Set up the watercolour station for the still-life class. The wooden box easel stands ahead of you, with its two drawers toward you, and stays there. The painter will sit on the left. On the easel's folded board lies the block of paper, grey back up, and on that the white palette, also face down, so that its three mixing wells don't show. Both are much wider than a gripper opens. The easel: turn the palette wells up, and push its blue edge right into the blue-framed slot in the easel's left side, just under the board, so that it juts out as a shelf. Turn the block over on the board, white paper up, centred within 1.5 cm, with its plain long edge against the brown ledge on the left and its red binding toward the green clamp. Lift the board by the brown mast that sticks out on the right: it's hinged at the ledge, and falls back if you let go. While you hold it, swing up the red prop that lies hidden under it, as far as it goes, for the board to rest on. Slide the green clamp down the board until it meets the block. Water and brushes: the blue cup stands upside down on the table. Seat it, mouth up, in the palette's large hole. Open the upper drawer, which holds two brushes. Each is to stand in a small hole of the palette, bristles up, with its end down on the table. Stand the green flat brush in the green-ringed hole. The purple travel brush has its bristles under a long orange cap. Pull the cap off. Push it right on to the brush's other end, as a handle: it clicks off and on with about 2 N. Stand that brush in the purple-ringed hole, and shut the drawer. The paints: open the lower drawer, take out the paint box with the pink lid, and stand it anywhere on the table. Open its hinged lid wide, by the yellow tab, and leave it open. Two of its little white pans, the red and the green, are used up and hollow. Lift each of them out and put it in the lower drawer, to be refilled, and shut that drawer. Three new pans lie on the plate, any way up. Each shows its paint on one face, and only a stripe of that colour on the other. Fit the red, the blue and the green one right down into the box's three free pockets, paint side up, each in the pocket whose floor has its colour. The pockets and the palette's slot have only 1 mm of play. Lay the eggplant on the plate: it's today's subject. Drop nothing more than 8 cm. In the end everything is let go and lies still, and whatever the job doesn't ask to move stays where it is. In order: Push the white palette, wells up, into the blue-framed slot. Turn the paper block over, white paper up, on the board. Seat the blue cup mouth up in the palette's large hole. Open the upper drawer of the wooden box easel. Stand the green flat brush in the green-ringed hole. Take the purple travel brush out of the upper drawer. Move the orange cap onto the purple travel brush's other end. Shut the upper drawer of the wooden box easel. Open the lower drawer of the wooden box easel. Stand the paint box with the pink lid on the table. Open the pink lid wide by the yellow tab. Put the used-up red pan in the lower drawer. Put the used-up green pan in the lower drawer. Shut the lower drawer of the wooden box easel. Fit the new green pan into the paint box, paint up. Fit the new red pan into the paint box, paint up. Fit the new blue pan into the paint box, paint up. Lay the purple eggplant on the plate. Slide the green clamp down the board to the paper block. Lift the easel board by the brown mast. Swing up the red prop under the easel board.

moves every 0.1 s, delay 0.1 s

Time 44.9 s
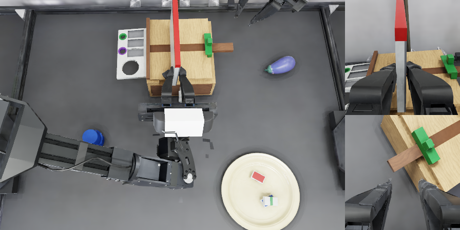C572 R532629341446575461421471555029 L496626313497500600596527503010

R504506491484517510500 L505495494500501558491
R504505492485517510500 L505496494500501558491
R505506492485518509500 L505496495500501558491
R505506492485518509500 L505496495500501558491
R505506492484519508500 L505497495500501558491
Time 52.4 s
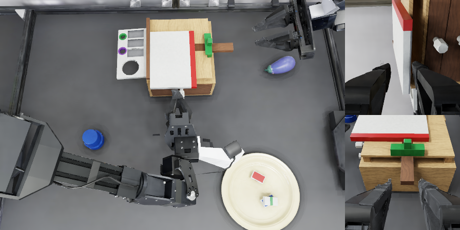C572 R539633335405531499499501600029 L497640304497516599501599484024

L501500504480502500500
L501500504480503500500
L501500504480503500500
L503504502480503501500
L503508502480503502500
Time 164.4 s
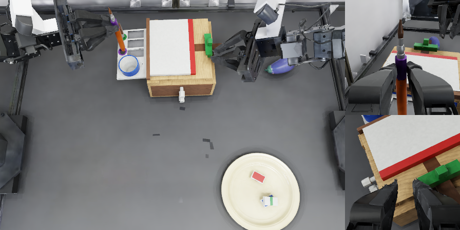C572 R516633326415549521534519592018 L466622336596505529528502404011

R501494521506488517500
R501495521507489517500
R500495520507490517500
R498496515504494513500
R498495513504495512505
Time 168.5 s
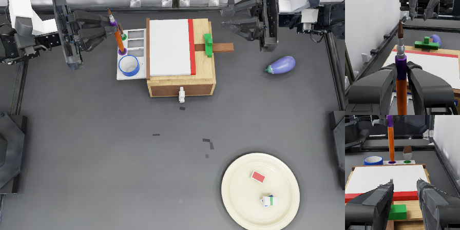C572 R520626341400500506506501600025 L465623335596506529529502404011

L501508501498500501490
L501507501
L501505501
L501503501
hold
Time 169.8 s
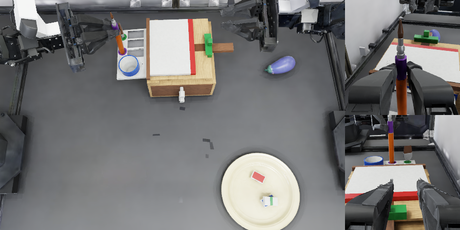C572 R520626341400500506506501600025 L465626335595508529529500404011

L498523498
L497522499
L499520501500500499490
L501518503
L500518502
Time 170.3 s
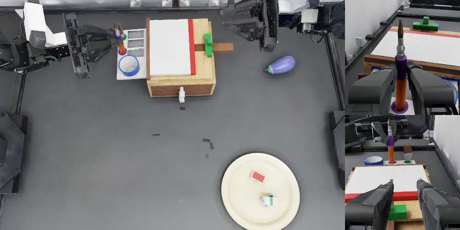C572 R520626341400500506506501600025 L465634335596508528528500404011

L500515502
L501513502
L501507502
L501506501
L501506501
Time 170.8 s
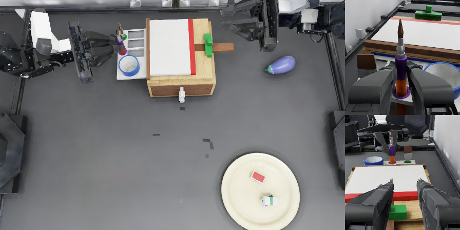C572 R520626341400500506506501600025 L465640336596507529529499404011

L501508501
L502507501
L501506500502500499490
L500504499
L500502499
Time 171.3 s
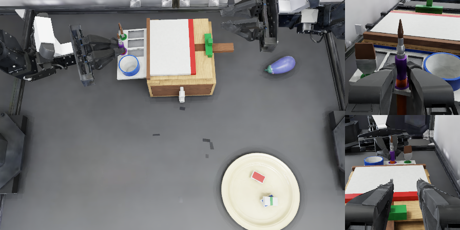C572 R520626341400500506506501600025 L465644336596506529529501404011

hold
hold
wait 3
L500499500500500500514
L500499500500500500510
L500498500500500500508
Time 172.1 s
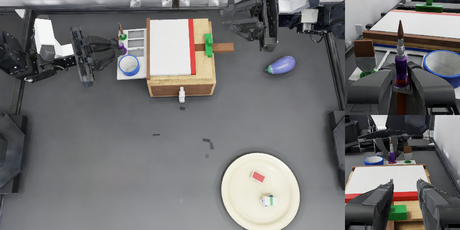C572 R520626341400500506506501600025 L465644336596506529529501404017

hold
hold
hold
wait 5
R506499493504505496500 L487496494
R511499485507510491500 L474491489
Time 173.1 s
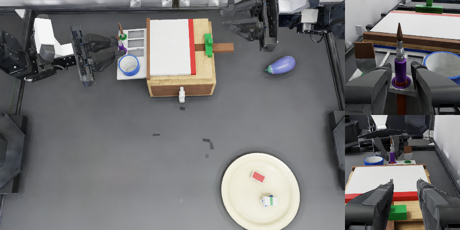C572 R521627341400501507507500600025 L465643335596506528528501404021

R510497484506509492500 L475493491
R510497484506510491506 L477487490498499504500
R513500485508512488506 L479482483495500508500
R515501480509513486506 L488485483493499514500
R516503478509512484500 L499494486491498517500
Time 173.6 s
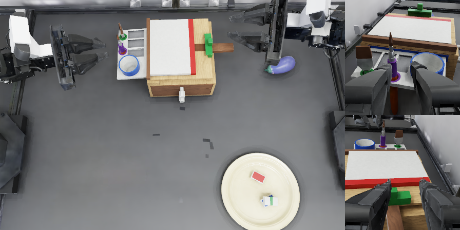C572 R525626335404516525523484596031 L456636330595514528529499404021

R519504476508511483505 L506503482490497520500
R521505475507510482500 L507506479489497520500
R523503472504508481505 L506506478489494520504
R523502470501506480500 L506504480489492519505
R523504468497504478506 L508502480490490518500
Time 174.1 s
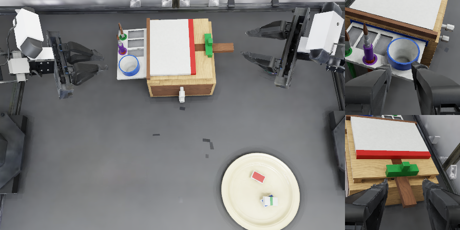C572 R533626323416537540528466590038 L458637320584545529536490407024

R523507467494502477505 L508501481491489518500
R524508467493501477506 L509500482493487517500
R523505468493500477500 L511499483495485516500
R521503471491499478505 L514499485498483514500
R518501472490498480500 L518498486501484514500
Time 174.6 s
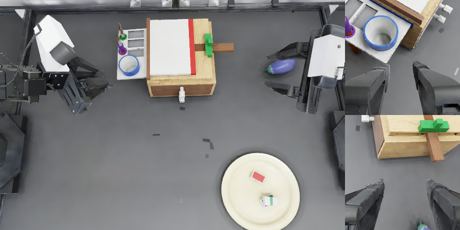C572 R543630309435567535516467593047 L461637310564568537558489420025

R516500475487498481500 L519501487502484514505
R513498477486498482500 L520503486501482513505
R510497480485497483500 L524507486502480512500
R507498481484497484500 L528509487502480512500
R510500482483497485506 L533511488504480510500
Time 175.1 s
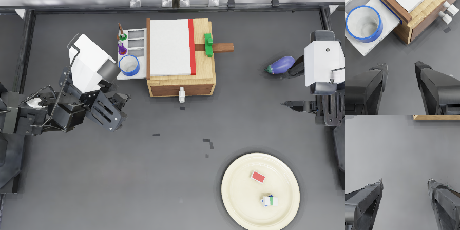C572 R549629298454587516503484599049 L470639303538577551578502438030

R515502482482498485506 L536513490506479507500
R511501490487500490500 L537512491508480503500
R504500496494501496500 L536512492510480501500
L535511493511480499500
R498499502 L534510493511481497500
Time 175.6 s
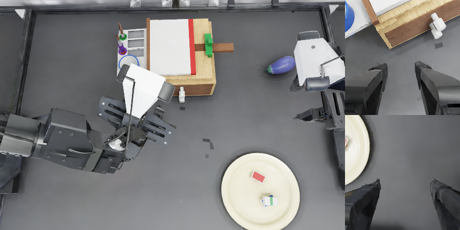C572 R553630293465594501500499600054 L485644299515572567594511467030

R498499502 L532508493511482495500
R498499502 L531507494511482493500
L529511498511482492500
L527514502510482491500
L519509504507488494500
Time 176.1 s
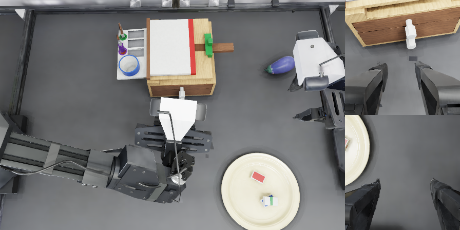C572 R553630293465594501500499600054 L496649296502562578600505493030

L510507510505494497500
L504507514503498498500
L502508516502498498500
L500508517
L498508516
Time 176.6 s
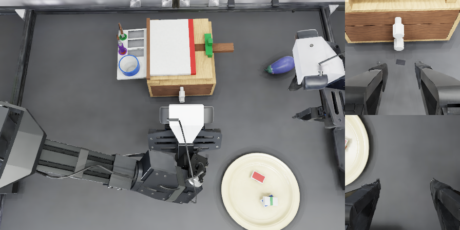C572 R553630294465594501500499600054 L500654299500559581600499501030

L498507514
L498506512
L499506512
L498506512502498501500
L498505512
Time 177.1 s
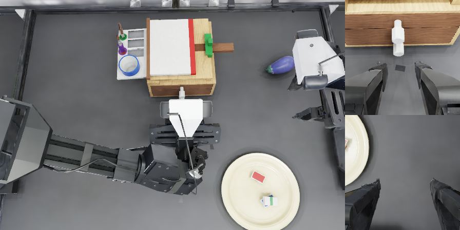C572 R553630294465594501500499600054 L500658302499559581600500501030

L498502509
L499499507
L499499506
L499498506
L499499505
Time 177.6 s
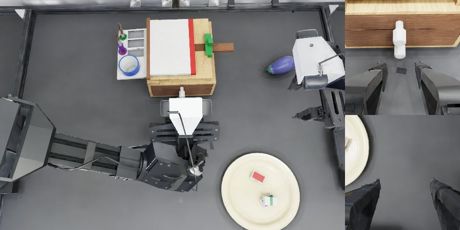C572 R553630294465594501501499600054 L500658303498558581600500502030

L499499504
L499499503
L500499502
hold
hold
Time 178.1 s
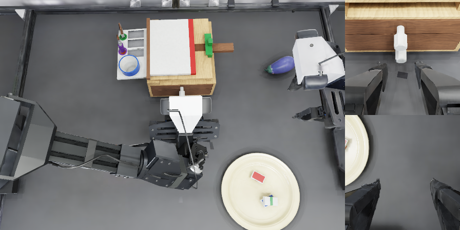C572 R553630294465594501501499600054 L500658304497557582600500503030

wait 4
L499506504
L497511507500501501500
L496513509500500502500
L494513509
L495510506
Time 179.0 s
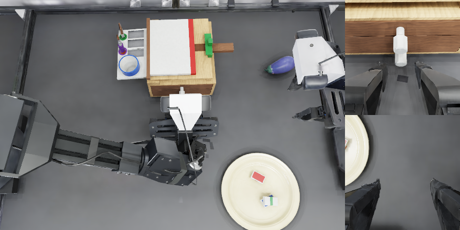C572 R553630294465594501501499600054 L499661306497557582600501503030

L498507506
L500504506
L501503507500500499500
L503501508
L502501506
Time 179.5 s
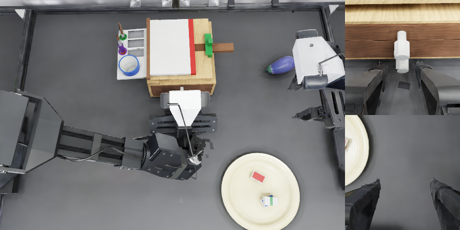C572 R553630294465594501501499600054 L499662310497557582600501503030

L501501503
hold
hold
hold
L501500499499500499470
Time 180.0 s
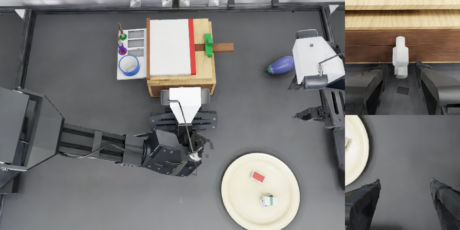C572 R553630294465594501501499600054 L499663310497557582600500503030

L501500499499500499470
L500500500499500499484
L500499500500500499489
L500500500500500500489
L500499500500500500489
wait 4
L502501493
L504502485500500499490
L504502472
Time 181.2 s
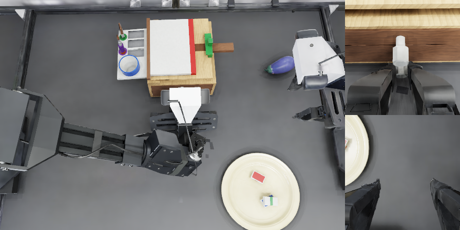C572 R553630294465594501501499600054 L500663310497557582600500503012

L505503459
L505503450
L504504449
L503503464
L503504468
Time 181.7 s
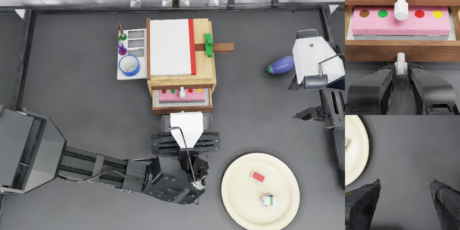C572 R553630294465594501501499600054 L500663297496557582600499505012

L503505470
L502505468
L502504475
L501504478
L501502480
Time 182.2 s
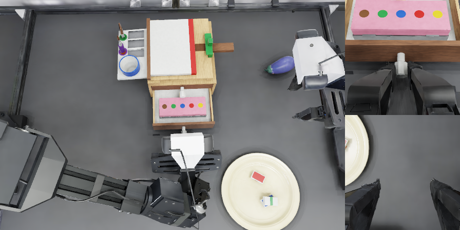C572 R553630294465594501501499600054 L500663287497557582600499505012

L500502480
L500502481
L500501482
L500501483
L500500483
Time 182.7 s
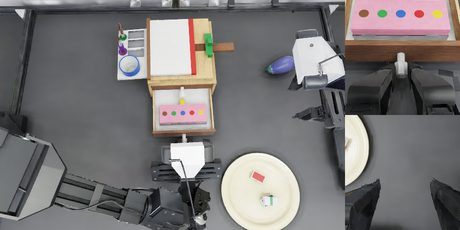C572 R553630294465594501501499600054 L501663283497557582600499504012

L499500484
L499500487
L499500490
L499500492
L499500493
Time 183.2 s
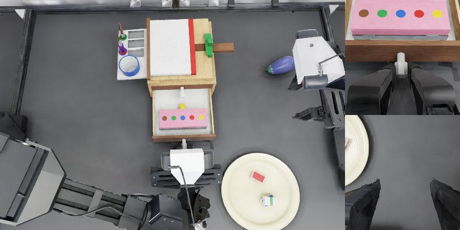C572 R553630294465594501501499600054 L500663280498557582600499504012

L499500493
L499500493
L500500494
L500500496
hold
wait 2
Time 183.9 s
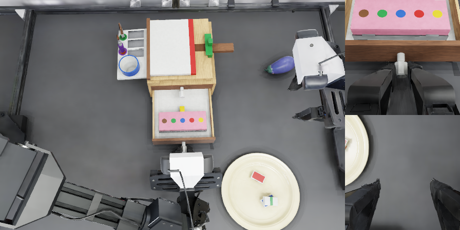C572 R553630294465594501501499600054 L500663279498557582600499503012

R486504501499499498500 L499492496499501502516
R472508501498498495500 L497485492498502504516
R461511501498497494500 L496478490498502504513
R469508498499497496500 L499478493
R469508498500498497500 L497481499496503503500
R465511498500499497500 L494484501494505507500
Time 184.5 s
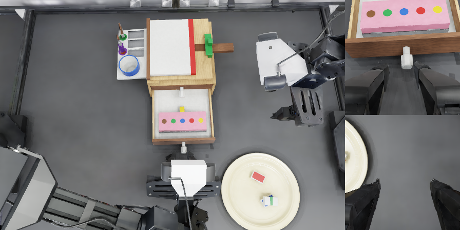C572 R542633295472596498499502600054 L499659275497558581600506499027

R461512497500498497500 L491485502493506510500
R460513497500498497500 L489487503492506511500
R459512498 L489488503492506511500
R460512498501499499500 L489488503492506510500
R459512497 L489488505492506509500
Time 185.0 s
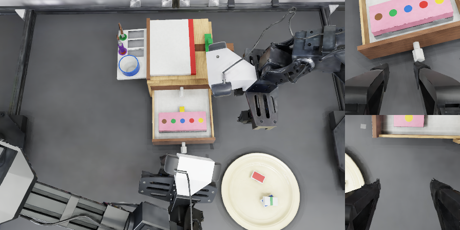C572 R525640295477597497498502600054 L495653272496566575596524484027

R458512496502500500500 L489488506492507509500
R460511496 L489489506493507509500
R463515496 L488488506492507510500
R466521497501500502500 L487488504490509511500
R474517497 L489490505492506508500
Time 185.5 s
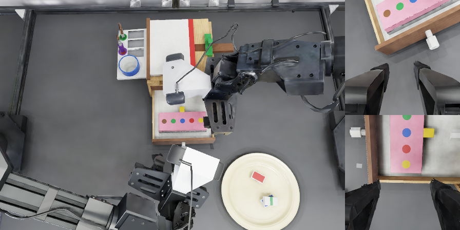C572 R509648295478598499499501600054 L490649271494574567586537466027

R487518496 L489490505492507508500
R496521496 L487489504490510510500
R500515496 L484487504488513511500
R502508496 L484487504488513511500
R502501495 L484488503488513510500
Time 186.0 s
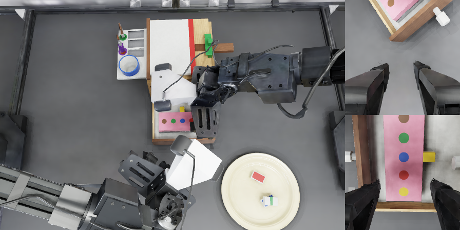C572 R505655295476597500499500600054 L485645270493581558572544447027

R502500495 L483489503488513510500
R502500495 L483489503487514509500
R503499495 L484489503487514508500
R502499497 L484489502487515508500
R500498498 L484490501488515507500
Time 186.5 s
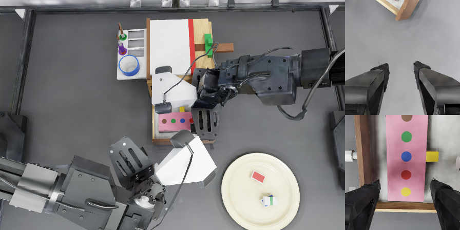C572 R506656294477597499499500600054 L478639268492590543544542421027

R500497499 L484490502488515506500
R500497500 L483491502488515505500
R499497500 L484491501487516505500
R499497501 L484492501487516504500
R499497501 L484492500487516503500
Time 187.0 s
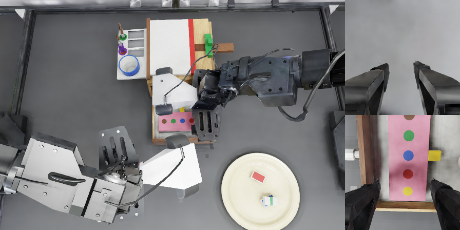C572 R506656294477597499499500600054 L471635266493595530518531406027

R499498501 L484492501488517502500
L484492500488517502500
L484493500488517501500
L484493500488517500500
L485493500488517499500
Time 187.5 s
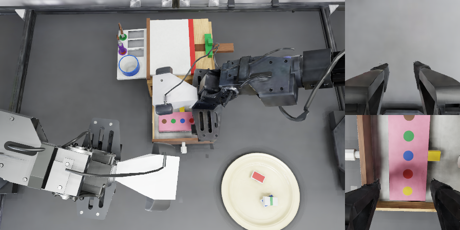C572 R506656294477597499499500600054 L464630265496599514485513402027

L484494499488517498500
L484494499489517497500
L484495499489517497500
L485495498489517496500
L485496499489517495500
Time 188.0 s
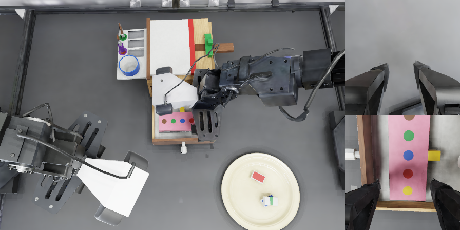C572 R506656294477597499499500600054 L457626263501600499454499411027

L486496498490516494500
L486496498490516493500
L486498497491515493500
L491500499494509496500
L492501499495507496500
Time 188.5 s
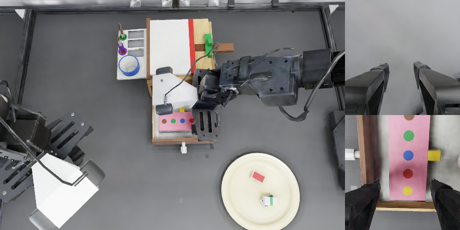C572 R506656294477597499499500600054 L450622261509598484428495430027

L493502499495507496500
L493502499494507496500
L495503500495505497500
L496502500495507496500
L497500499495509494500
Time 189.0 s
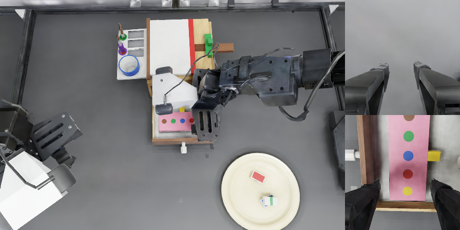C572 R506656294477597499499500600054 L447621260513596477419497441027

L497500499495509494500
L499503500496504496500
L501504501497499499500
L502505501498497501500
L502506501498497502500
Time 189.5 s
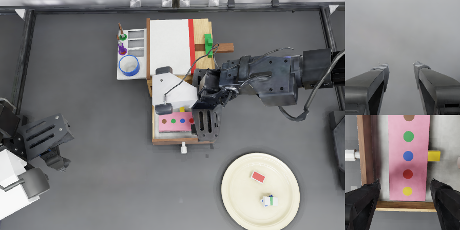C572 R506656294476597499499500600054 L446619259518594472413502452027

L502506501498497502500
L502506501498497502500
L502505502
L502504501
hold
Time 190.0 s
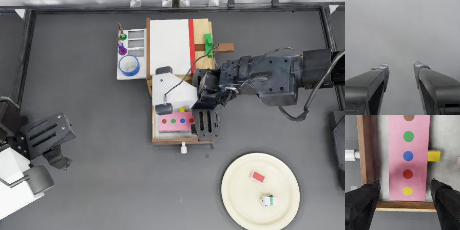C572 R506656294476597499499500600054 L446620259517594471414500450027

hold
hold
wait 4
R503508499
R505516498500500498500
R507521498500500497500
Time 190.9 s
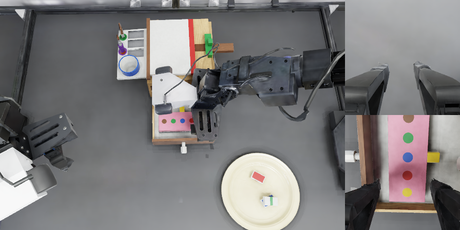C572 R505656294475597500499500600054 L446621259517594471414500449027

R509523497500500496500
R508522496500500496500
R508520497499500497500
R507519496499499497500
R507518496499499497500
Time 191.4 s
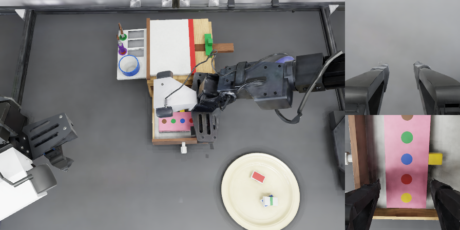C572 R506661294476597500499500600054 L446621259517594471414500449027

R504515497500500498500
R501512498500500500500
R500509498
R502509497
R504509497
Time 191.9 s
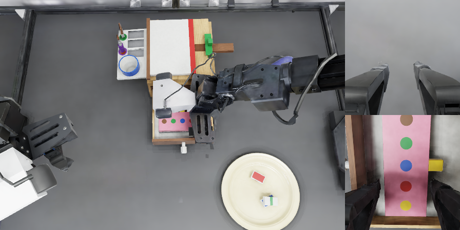C572 R505663294475597500499500600054 L446621259517594471414500449027

R504508497
R504508497
R504508497
R504506497
R503504498
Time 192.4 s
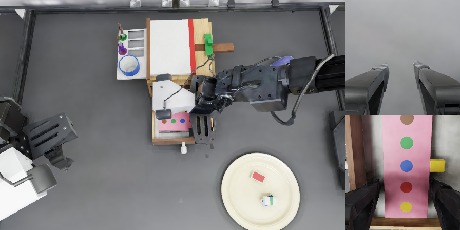C572 R505664294475597500499500600054 L446621259517594471414500449027

R503503499
R503503499
R502502499
hold
hold
